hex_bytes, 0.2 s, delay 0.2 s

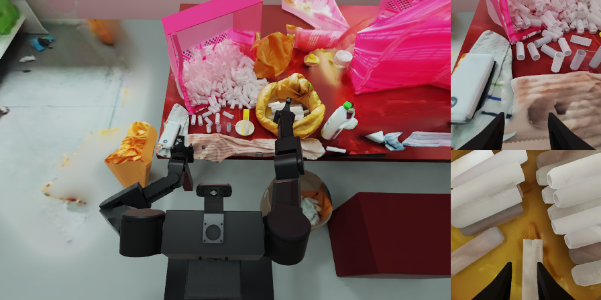R 318 1168 831, 13 86 50, 96 1 -27, 23. L -179 1069 612, 9 47 88, 99 0 -10, 40. Camera 1198, 0 88 48, 100 0 0

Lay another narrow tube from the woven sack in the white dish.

80F7F67FC800800800C73800800800800800800986
